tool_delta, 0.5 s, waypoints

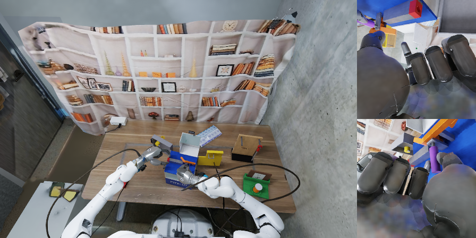R 26 1103 513, 8 49 87, 99 8 -14, 13, tips -50 -145 235, -49 -167 234, -21 -135 138, -1 -137 134, 13 -143 127. L -79 1058 559, 69 72 -2, 15 -12 98, 34, tips -65 144 218, -65 187 218, -33 154 123, -15 157 118, 1 164 112. Camera 1343, -1 77 64, 100 1 0

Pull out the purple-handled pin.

R483495473500500500487 L500500500500500500501t500500500i500499500
